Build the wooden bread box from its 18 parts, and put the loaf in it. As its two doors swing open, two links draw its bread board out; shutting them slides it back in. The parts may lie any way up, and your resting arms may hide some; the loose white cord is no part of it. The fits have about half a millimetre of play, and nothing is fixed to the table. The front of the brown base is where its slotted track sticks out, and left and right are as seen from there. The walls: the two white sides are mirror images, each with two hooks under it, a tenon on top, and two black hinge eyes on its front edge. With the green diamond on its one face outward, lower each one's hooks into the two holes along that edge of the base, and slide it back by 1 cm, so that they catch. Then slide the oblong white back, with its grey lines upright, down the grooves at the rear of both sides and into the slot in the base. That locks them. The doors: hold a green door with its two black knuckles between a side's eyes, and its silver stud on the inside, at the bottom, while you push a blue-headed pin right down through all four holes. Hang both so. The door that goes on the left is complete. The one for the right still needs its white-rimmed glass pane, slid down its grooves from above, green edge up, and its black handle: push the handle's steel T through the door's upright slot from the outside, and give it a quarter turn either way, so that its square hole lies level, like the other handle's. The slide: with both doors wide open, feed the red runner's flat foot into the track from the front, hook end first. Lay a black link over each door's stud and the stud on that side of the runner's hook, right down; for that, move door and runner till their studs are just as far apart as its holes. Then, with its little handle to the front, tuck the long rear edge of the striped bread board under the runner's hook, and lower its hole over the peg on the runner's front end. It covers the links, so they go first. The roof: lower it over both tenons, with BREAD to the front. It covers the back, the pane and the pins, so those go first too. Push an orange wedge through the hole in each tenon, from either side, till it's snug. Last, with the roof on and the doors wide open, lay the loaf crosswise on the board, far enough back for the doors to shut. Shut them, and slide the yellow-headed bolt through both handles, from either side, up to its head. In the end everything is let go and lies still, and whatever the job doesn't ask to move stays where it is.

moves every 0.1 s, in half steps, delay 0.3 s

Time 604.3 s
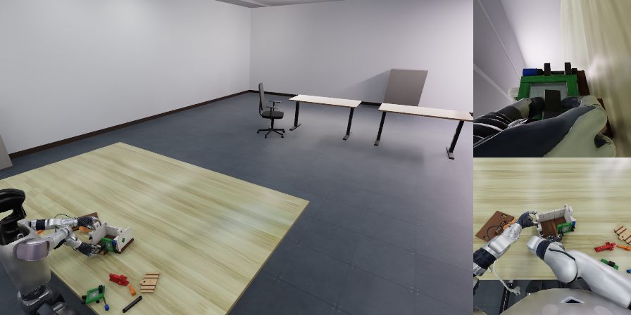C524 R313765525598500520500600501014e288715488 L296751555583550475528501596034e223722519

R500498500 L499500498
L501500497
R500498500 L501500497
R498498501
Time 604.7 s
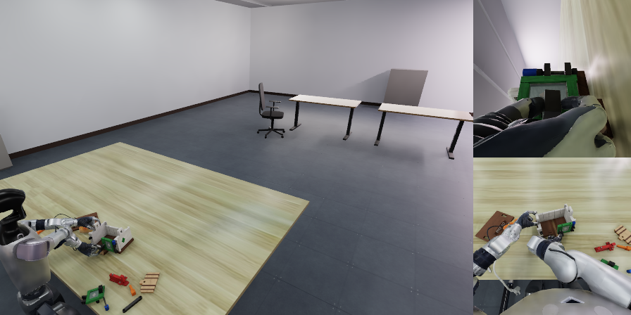C524 R313765525598500520500600501014e288716488 L296751555583550476528501596034e223722519

R498500501 L501500497
L500500496
R498502501
R500502500
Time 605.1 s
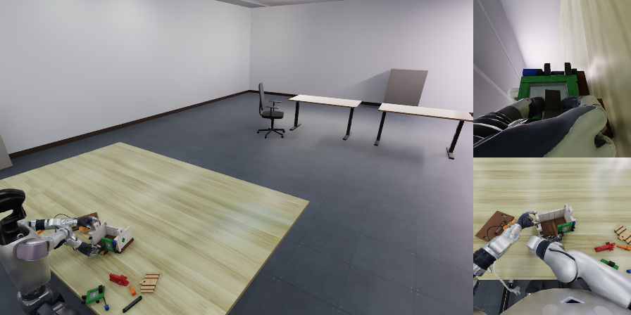C524 R313765525598500520500600501014e288715488 L296751555583550476528501596034e223722519

R500500500
hold
hold
hold
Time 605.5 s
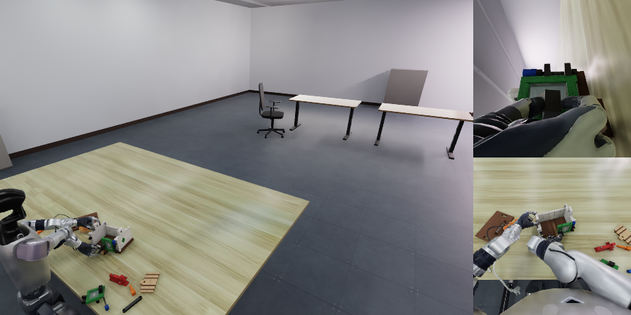C524 R313765525598500520500600501014e287716488 L295751554583550476527500596034e222722518

hold
L500500500
R499500498 L501502502
hold
R499500498
R499498498
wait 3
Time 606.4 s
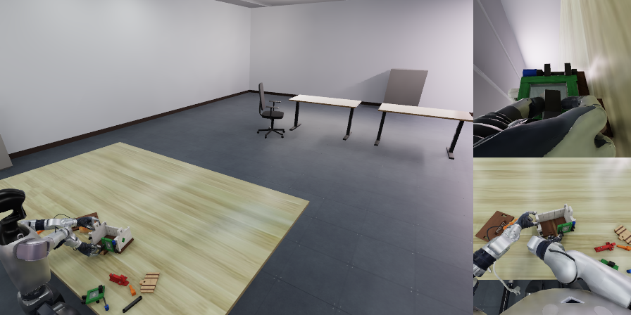C524 R313765525598500520500600501014e287716488 L295751554583550476528500596034e222722518

hold
hold
hold
R502500499 L503502498
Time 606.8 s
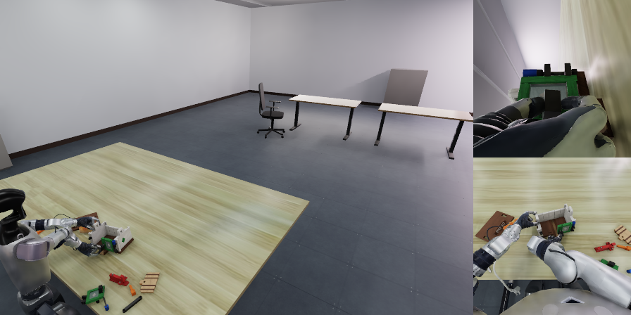C524 R313765525598499520501600501014e287716488 L295751554583550476528501596034e223722519

R506500498 L508502497
R508500497 L510500496
R511502495 L513502494
R512504492 L515502493
R513504491 L516502492
R510504489e557482518 L516502492
R503506486 L513500491
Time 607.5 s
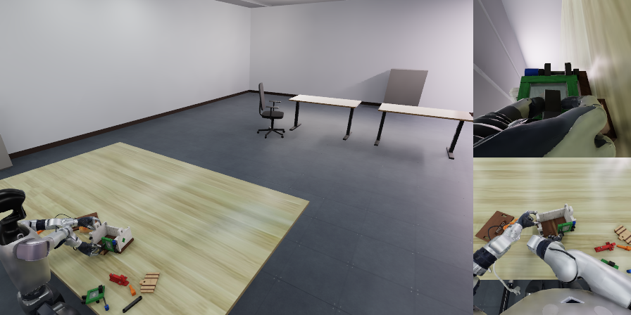C524 R314764526598499520501600501014e289715489 L297751555583550476527501596034e223723519

R504506488 L509500492
R500506488 L507500488
R500506486 L506500484
R499506484 L504500481
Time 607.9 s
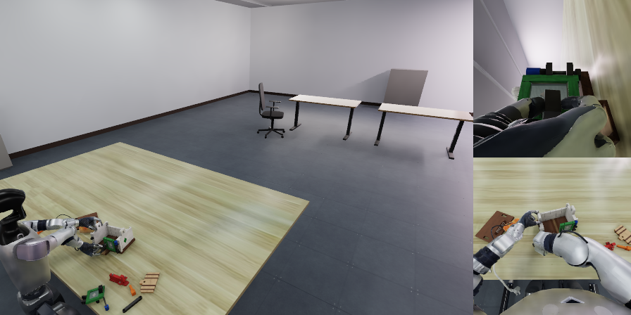C524 R316764525598498521502600503014e297712492 L299751554583550477527501596034e225723519

R496506483 L501500480500506500490
R494504483 L499500479500506500490
R494504483 L499500479500508500490
R495506484 L499500479500506500490
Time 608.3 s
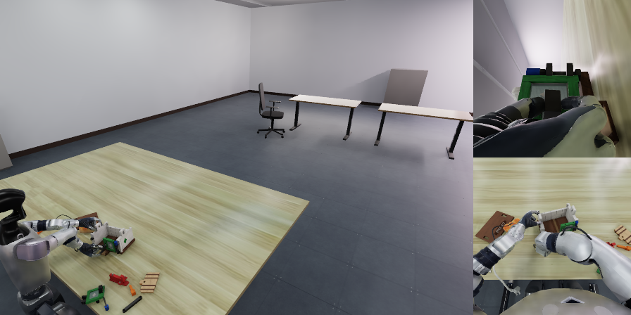C524 R317764524598497521502600503014e300712492 L299751553583550477526500596034e225724519

R495506484 L499500479500506500490
R495506489 L500500481
R495504489 L501500483500506500490
R496504490 L501500487
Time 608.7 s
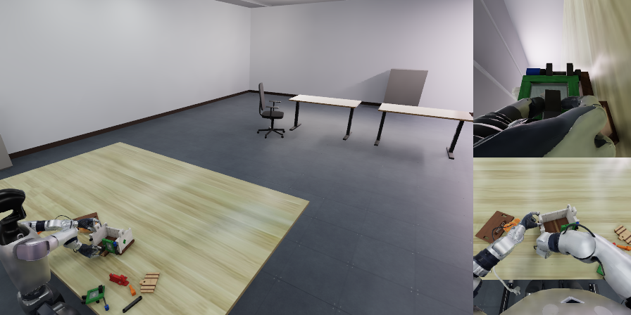C524 R316764522598497521502600502014e302712492 L298751551583550476528500596034e224724518

R496506493 L502500489
R497506495 L502500489
R498506494 L502500489
R497506492 L502500489
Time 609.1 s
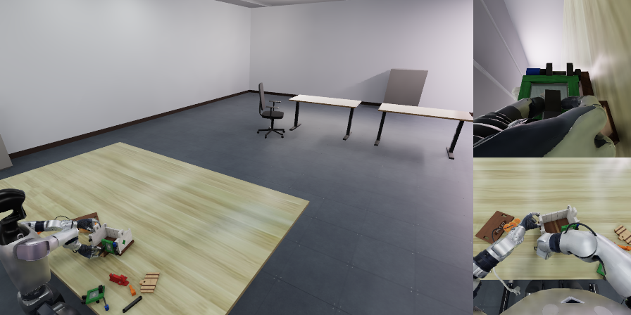C524 R316764521598497521502600502014e303712492 L298751550583550476528500596034e223724518

R497504495 L502500492
R498504497 L503500493
R498504497 L503500493
L502500496
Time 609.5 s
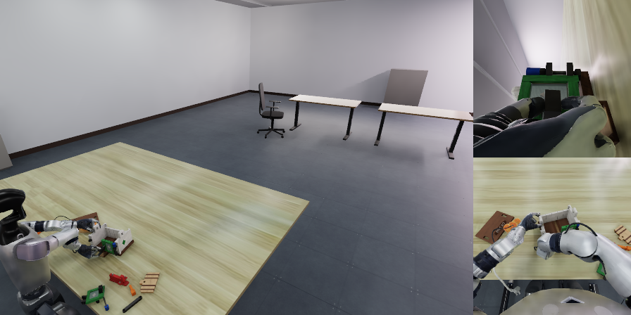C524 R316764521598498521502600502014e303712492 L298751550583550475529500596034e223724518

L502500496
hold
hold
L502504499
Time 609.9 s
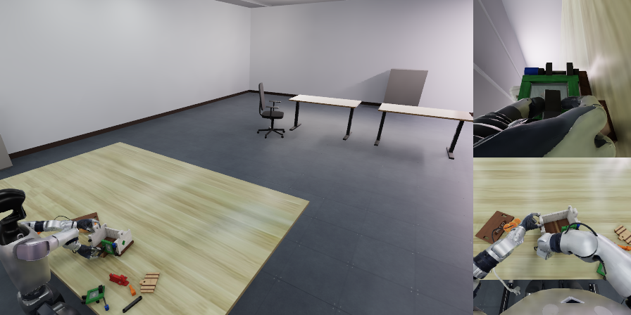C524 R316765520598499521501600501014e303712492 L298751549583550475529500596034e223724518

L502508499
L502512499
L500516500
R501498502 L498514501
R500498504 L497516502
R500498504 L497516502
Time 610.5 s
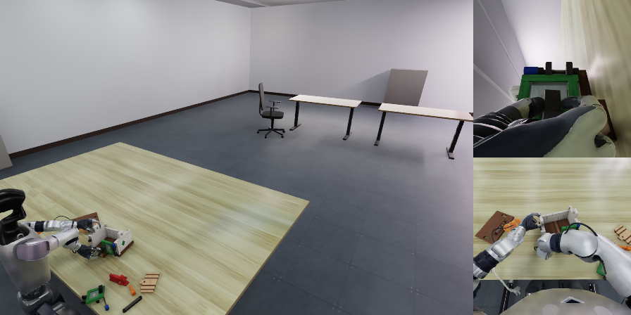C524 R316765520598499520501600501014e303712492 L298751549583549474531499595034e223724518

R503496505 L497516502
R503498505 L495514503499496506490
R502498503 L494514502499496506490
R505500504 L494514502499496506490
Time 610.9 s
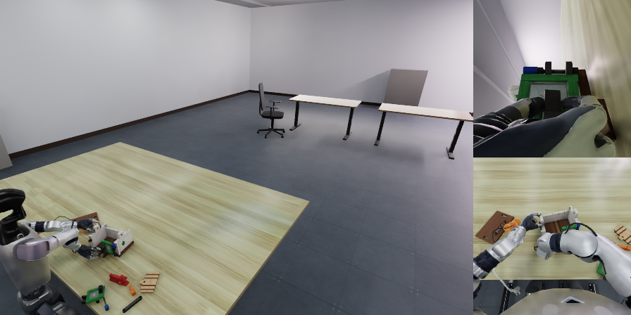C524 R316765520598500520500600501014e303712492 L299751549583548473531499595034e223724517

R503502505 L496514500
R503502505 L496514500
R500502504 L496514500
R500502504 L496514500
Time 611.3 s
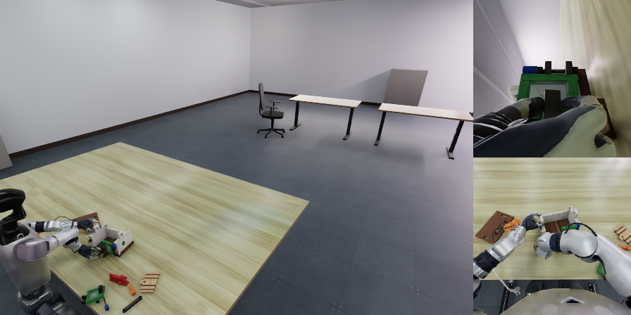C524 R316765521598500520500600501014e303712492 L299751549583548473531499595034e223724517

R499502506 L496514500
R498500504 L496514500
R500498504 L496514500
R500496504 L496514500
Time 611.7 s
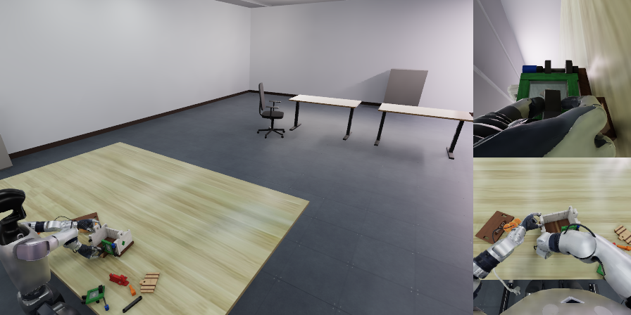C524 R316765521598499520500600501014e302712492 L299751549583549474531499595034e223724517

R500496504 L496514500
R502496503 L496514500
R502496503 L496514500
R505496504 L496514500
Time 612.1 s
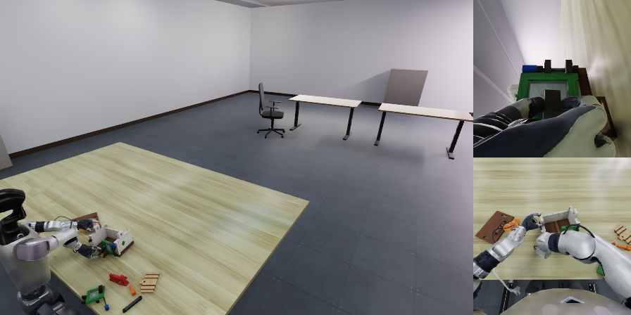C524 R316765521598500520500600500014e301712492 L299751549583549474531499595034e223724517

R505498504 L496514500
R506500506 L496514500
R506502506 L496514500
R504502507 L496514500
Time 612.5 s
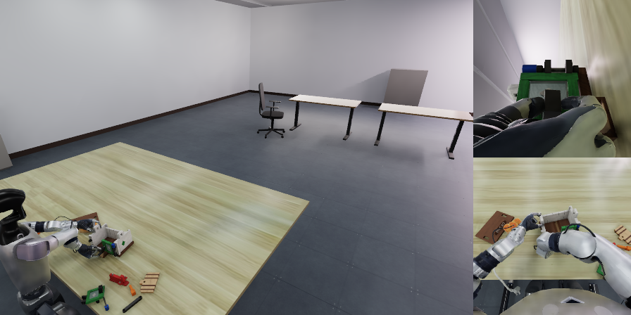C524 R316765521598500520500600500014e302712492 L299751549583549474531499595034e223724517

R503502508 L496514500
R502502506 L496514500
R500500507 L496514500
R502498506 L496514500
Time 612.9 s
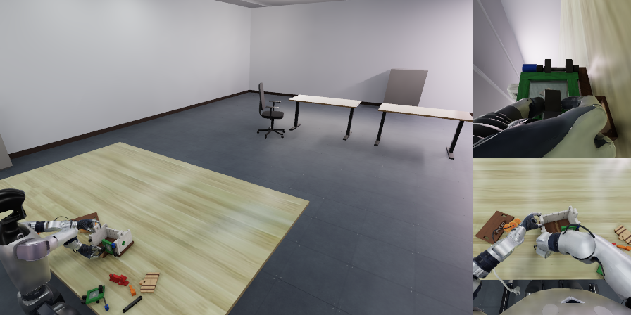C524 R316765522598500520500600500014e301712492 L299751549583549474531499595034e223724518

R504498507 L496514500
R503498505 L496514500
R503498505 L496514500
R502498506 L496514500
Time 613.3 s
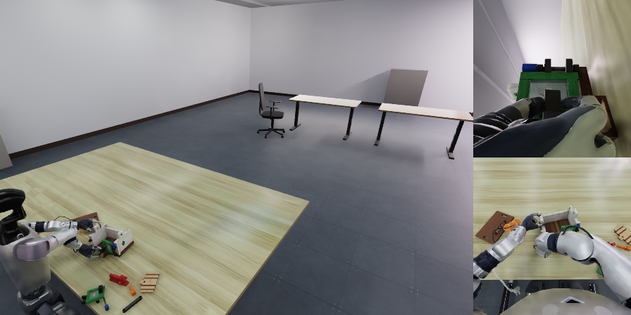C524 R316765522598499520501600500014e300712492 L299751549583549474531499595034e223724517

R502500506 L496514500
R502500506 L496514500
R503498505 L496514500
R503498505 L496514500
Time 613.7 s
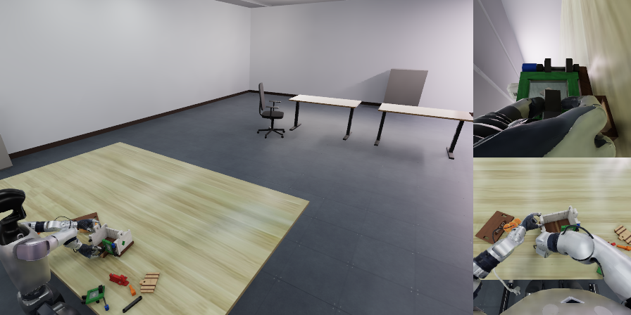C524 R316765522598499520501600500014e300712492 L299751549583549474531499595034e223724517

R502500503 L496514500
R502500503 L496514500
R502500503 L496514500
R502500503 L496514500
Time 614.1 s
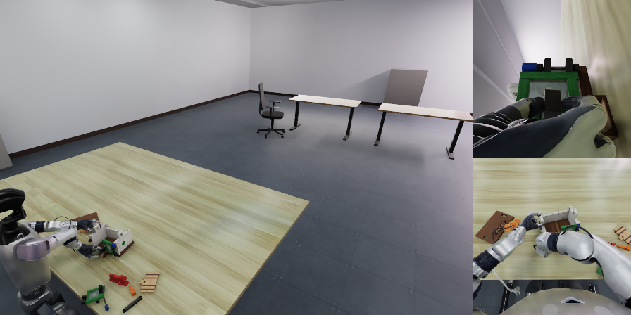C524 R316765522598500520500600500014e300712492 L299751549583549474531499595034e223724517

R502500503 L496514500
R502500503 L496514500
R499500503502500506490 L498510501499498503490
R500500500504500514490 L499504503500500500490
R498500501506500520490 L499506503
R497500499507500522490 L499506503
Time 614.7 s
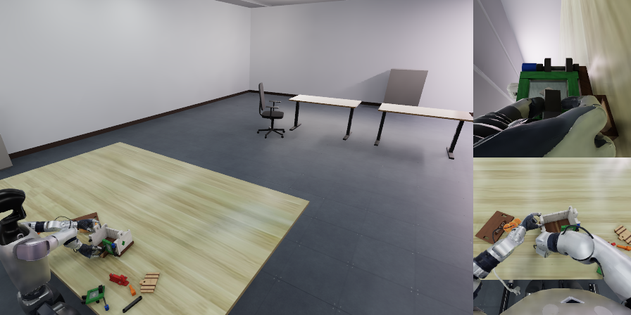C524 R316765522598500520500600500014e301711492 L299751549583549474531499595034e223724517

R494502499504500514490 L498506501
R493504500502500511490 L498506501
R493504497 L498506501
R492504495 L498506501
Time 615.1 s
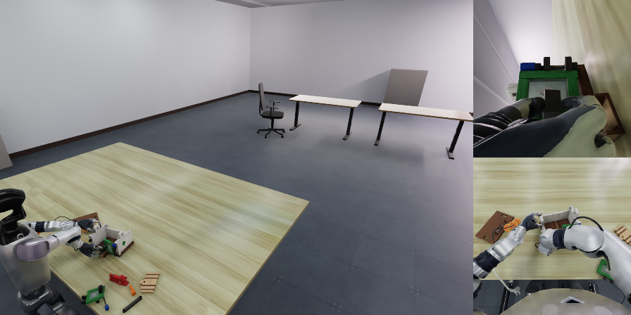C524 R317764522598507521493600503014e306709492 L299751549583548473531498595034e223724517

R493504493 L498506501
R493504493 L498506501
R492506491 L498506501
R491506489 L498506501
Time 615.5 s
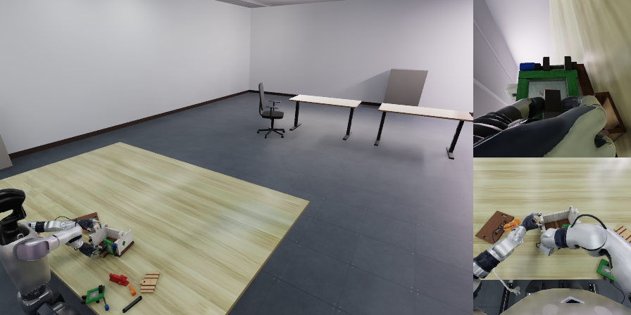C524 R317764522597508521491600504014e308709492 L299751549583548473531498595034e223724517

R492506488 L498506501
R492506488 L498506501
R492504488 L498506501
R494504490 L498506501
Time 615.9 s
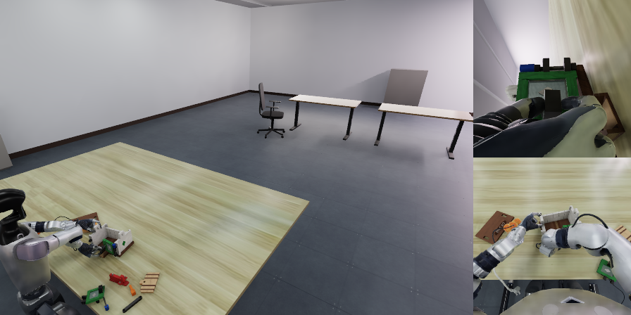C524 R316764521597508521491599505014e309709492 L299751549583548473531498595034e223724517

R495502492 L498506501
R496502493 L498506501
R496502493 L498506501
R497504495 L498506501
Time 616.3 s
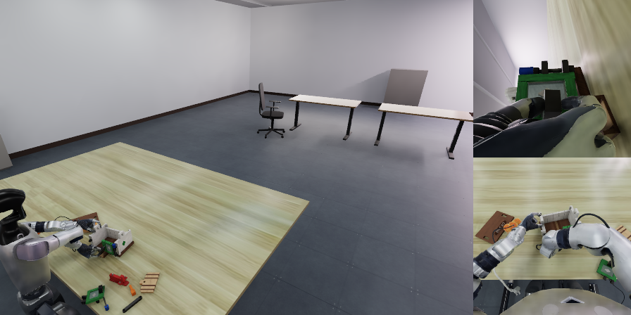C524 R316764520597509521490599505014e310709492 L299751549583548473531498595034e223724517

R495504496497502495490 L498506501
R496504498494502487490 L498506501
R500502496492502484490 L498506501
R503500498493502481490 L498506501
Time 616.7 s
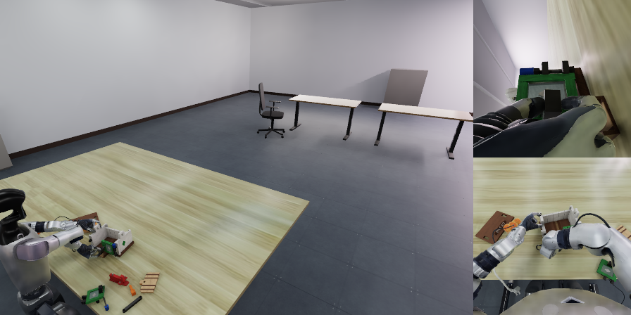C524 R316764520597509521490599505014e309709492 L299751549583548473531498595034e223724517

R502498499496500486490 L498506501
R506496501498500489490 L498506501
R501496502 L498506501
R504496502 L497506502
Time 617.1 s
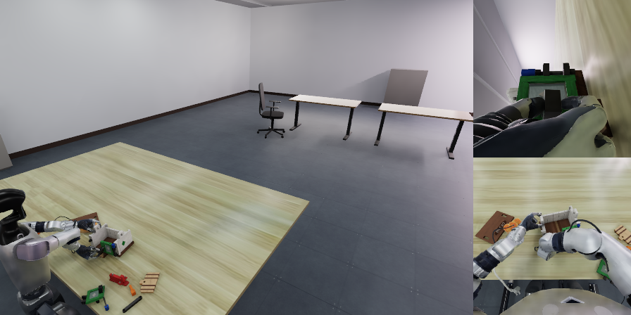C524 R315765519598501520499600501014e305711492 L299751549583548473532498595034e223724517

R504496502 L497506502
R504496502 L498506501
R503496501 L498506501
R503496501 L497506502
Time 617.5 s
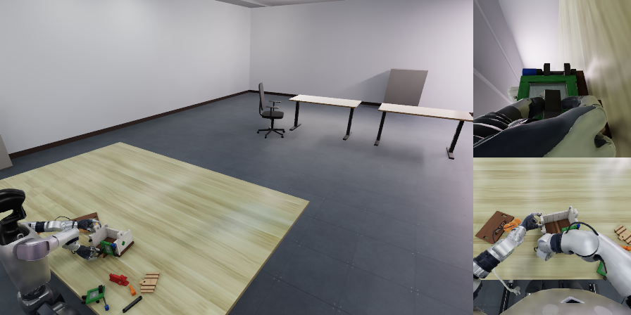C524 R315765519598501520499600500014e304712492 L299751549583548473532498595034e223724517

L497506502
L497506502
L497506502
L497506502
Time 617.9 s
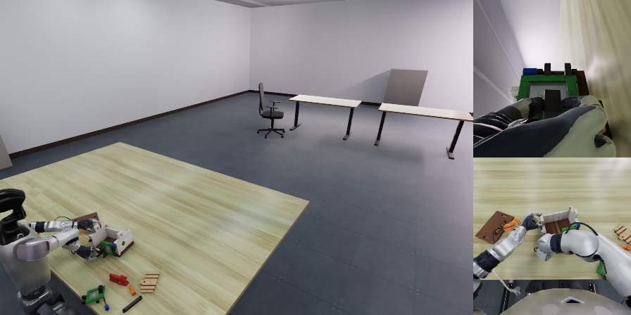C524 R315765519598500520500600500014e303712492 L299751549583548473532498595034e223724517

L497506502
L497506502
L497506502
L497508502
R501498502499500498490 L497512502
R501498502498500497490 L497514502
R501498502498500494490 L497516502
R502500503 L495518503
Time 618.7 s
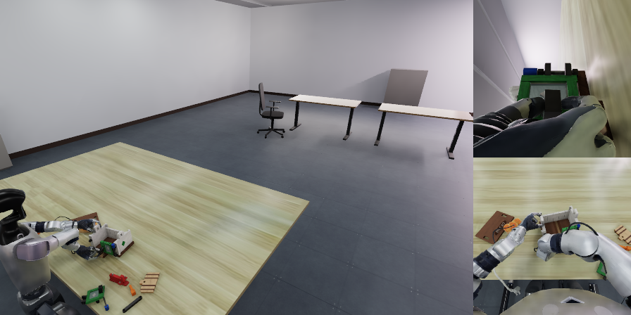C524 R315765519598499520501600500014e303712492 L299751549583548473532498595034e224724517

R502500503 L493518504500496504490
R503500505 L493518504500494504490
R502500506 L493518504499494506490
R502500506496500490490 L493518504499494506490
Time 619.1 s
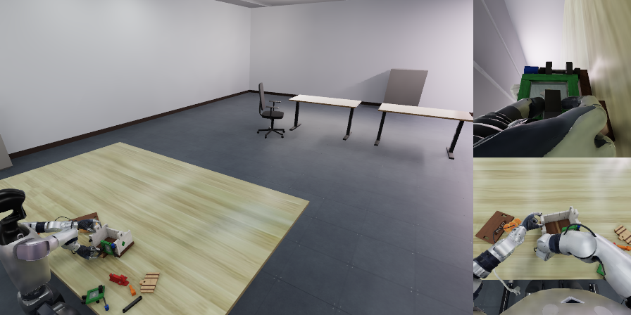C524 R315764519598498520503600499014e302712492 L300751549584547472533497595034e224725517

R503500505495500484490 L490518504499496506490
R504500502495500484490 L490518504499496506490
R504500502497498488490 L490518504499496506490
R504498502500498496490 L492518503500496507490
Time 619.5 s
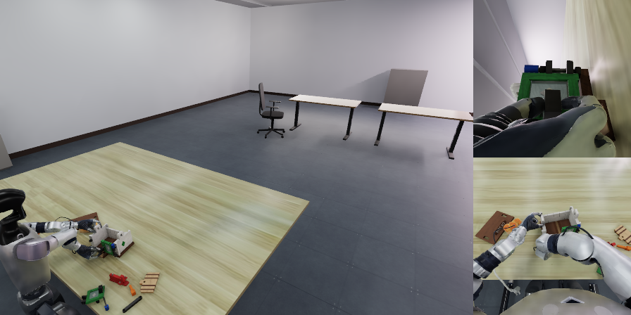C524 R315765520598496519505600498014e300713491 L300751549584546473532497595034e224725517

R504498502502498503490 L492518503498496508490
R498500501504496514490 L492518503498496508490
R498500501507498519490 L492516503499496506490
R497502499507498522490 L492516503499496506490
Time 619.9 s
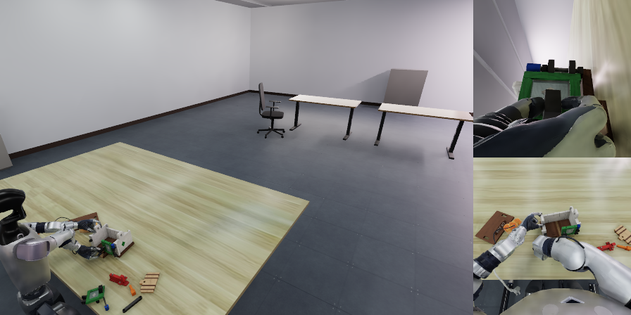C524 R315765520598493519508600497014e296714491 L300751549585546473532497595034e224725517

R494504499506498520490 L492518503497496507490
R492506498503500512490 L492518503497496507490
R492508498499500506490 L490518504497496507490
R494506499496502493490 L490518504497496507490
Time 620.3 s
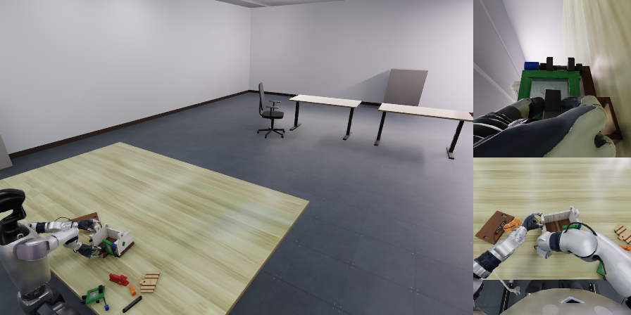C524 R317764521598500521499600502014e303711492 L300751549584546473532497595034e224725517

R494508499492502488490 L492518503497496507490
R499506498491502482490 L490518504497496507490
R503504501492500479490 L490518504497496507490
R503502501495500484490 L490518504497496507490
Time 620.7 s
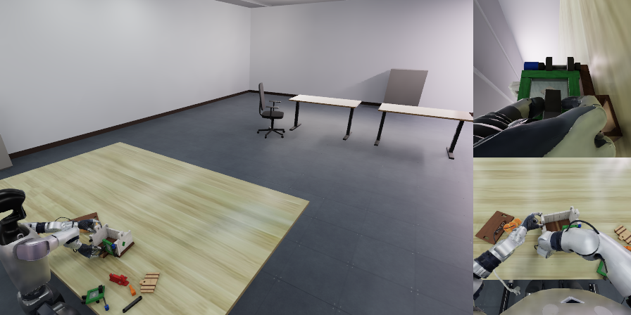C524 R316764521598499520501600500014e301712492 L300751549584546473532497595034e224725517

R504500502498500489490 L490518504497496507490
R504500502500498500490 L492516503497496507490
R504500502502498506490 L492516503497496507490
R498502501505496516490 L490518504497496507490
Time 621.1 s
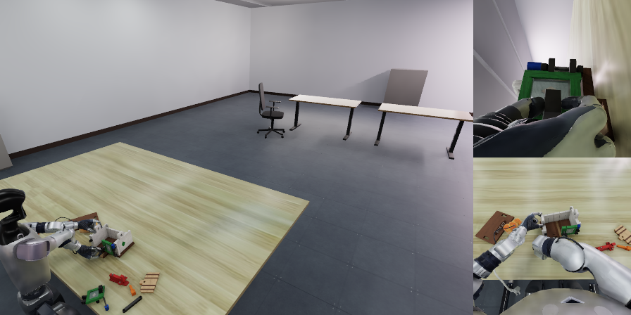C524 R316765521598492519509600497014e294715490 L300751549585546473532497595034e224725517

R498502501507498519490 L492518503497496507490
R494504499507498522490 L490516504497496507490
R492506498506500520490 L490518504498496508490
R492506498501500513490 L490518504497496507490
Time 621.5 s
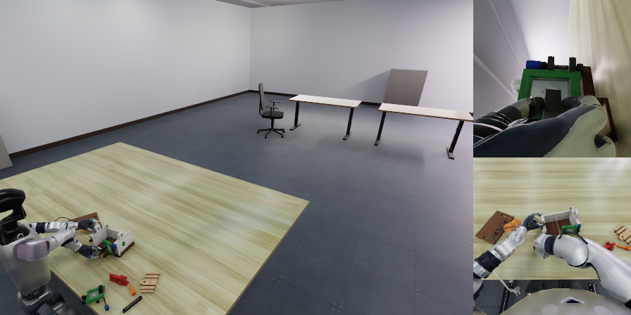C524 R316764521598495520505600499014e298713491 L300751549585546473532497595034e224725517

R490506499499500506490 L490518504497496507490
R492508498495500496490 L490516504497496507490
R494508499494502487490 L490518504498496508490
R497506499495502489490 L490518504498496508490
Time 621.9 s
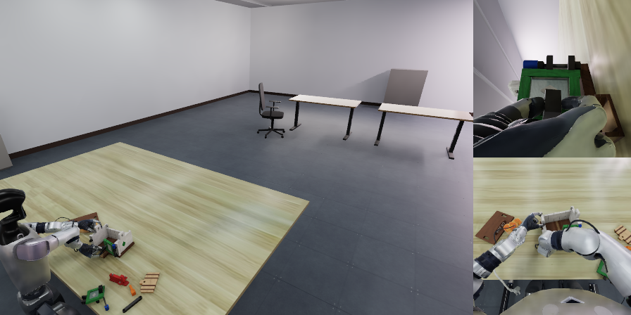C524 R317764522598501520499600502014e303711492 L300751549585546473532497595034e224725517

L490518504497496507490
L490516504499496506490
L490516504499496506490
R501504497 L490518504497496507490
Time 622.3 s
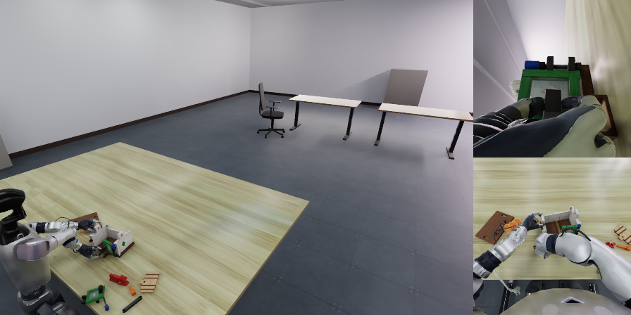C524 R316765522598496519504600500014e299713491 L300751549585546473532497595034e224725517

L490518504498496508490
R497504499 L490518504498496508490
R497502499 L490518504498496508490
L490516504497496507490
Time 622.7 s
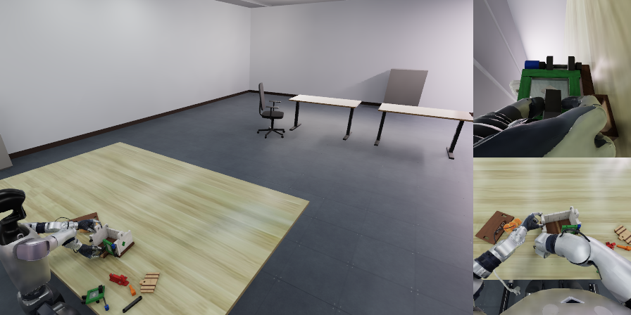C524 R316765522598496520504600499014e298713491 L300751549585546473532497595034e224725517

L490516504499496506490
L490516504497496507490
L490518504497496507490
L490518504497496507490
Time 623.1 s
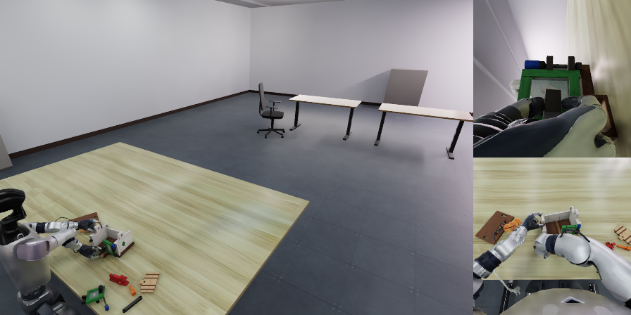C524 R316765522598496520505600499014e299713491 L300751549585546473532497595034e224725517

R499500498502500511490 L495510503498498504490
R499500498505500516490 L498504501500498500490
R494500499507500522490 L498504501
R494500499507500522490 L497504502
R492502498505500518490 L497504502
R490504495503500512490 L498504504
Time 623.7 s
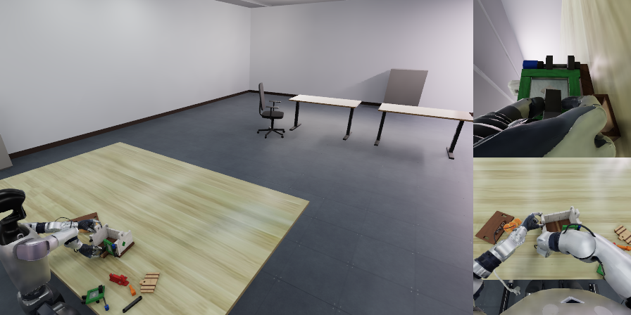C524 R317764522598501520499600502014e303711492 L300751549585546473532496595034e224725517

R490504492500500507490 L497504502
R489504490499502506490 L497506502
R491504489 L498504501
R492504491 L498504501
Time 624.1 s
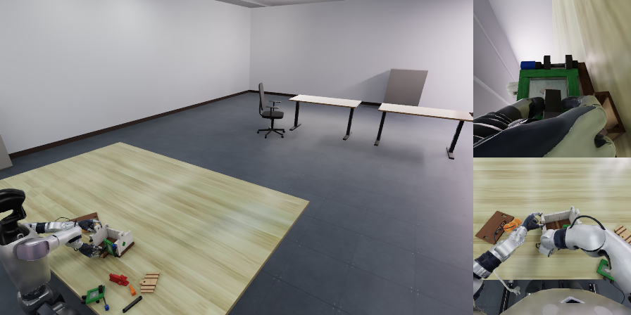C524 R317764521598506521493600504014e307709492 L300751549585546473532496595034e224725517

R494504490 L497504502
R494502490 L497504502
R495502489 L497504502
R495502489 L497506502
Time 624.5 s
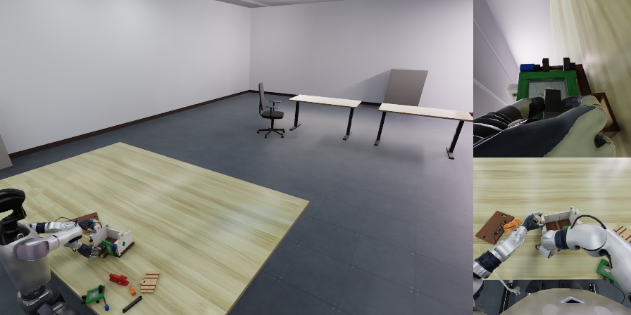C524 R316764520598507520492600504014e308709492 L300751549585546473532496595034e224725517

R495502492 L498504501
R496504493 L497506502
R497504495497500495490 L497504502
R496506498494500487490 L497504502
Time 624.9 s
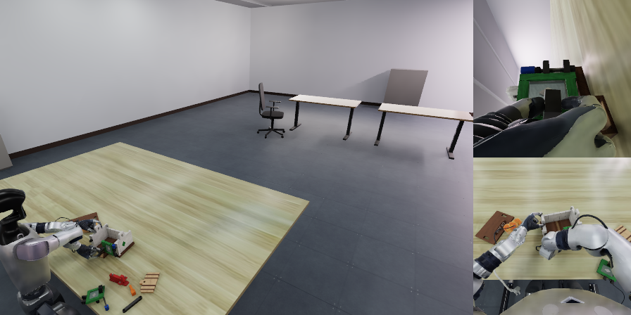C524 R315764519598507520492600504014e309709492 L300751549585546473532496595034e224725517

R499506498491502482490 L497506502
R503504498492502479490 L498504501
R503502498494502487490 L497504502
R503502498496502493490 L497504502
